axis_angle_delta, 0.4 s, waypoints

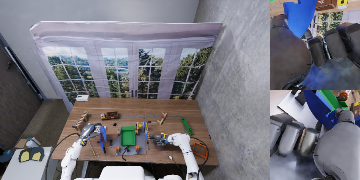R 442 -151 121, -10 99 -12, -7 11 99, 38, tips -75 -138 227, -73 -187 229, -35 -148 128, -15 -150 123, 1 -156 117. L 487 258 199, 37 -56 -74, 93 23 29, 46, tips -61 143 221, -62 201 222, -27 155 120, -5 155 118, 13 161 109. Camera -129 -55 1312, 70 1 -71, 1 -100 -1

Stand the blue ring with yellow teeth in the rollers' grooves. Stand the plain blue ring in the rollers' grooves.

right position: -0.6 5.5 0.4; rotation: 0.82 0.46 -0.35 6.4; gripper: 0.0; index: 0.0 0.0 0.0; middle: 0.0 0.0 0.0
left position: 0.5 -3.6 1.4; rotation: -0.55 -0.62 -0.57 8.6; gripper: 0.0; thumb: 0.0 0.0 0.0; index: 0.0 -0.1 0.0; middle: 0.0 0.0 0.0; little: 0.0 0.0 0.0
